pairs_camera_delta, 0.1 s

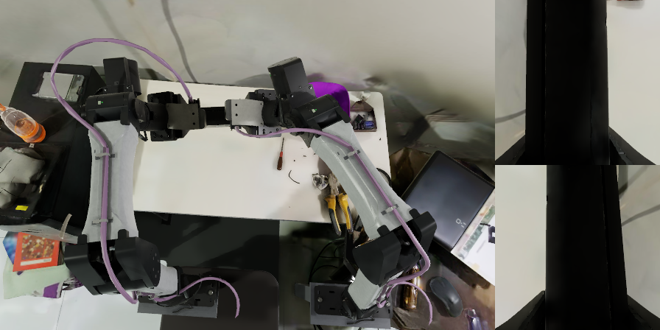R -3 -118 725, -59 -10 80, -2 -99 -14, 44. L -144 -112 721, 47 -11 87, 5 99 10, 42. Camera 1003, 1 -33 -94

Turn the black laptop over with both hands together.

R: position x=-13 y=-44 z=-20 rotation rx=+11.4 ry=-2.5 rz=+6.5 grip=-40 | L: position x=+3 y=-44 z=-28 rotation rx=+8.2 ry=+1.6 rz=+4.3 grip=-42
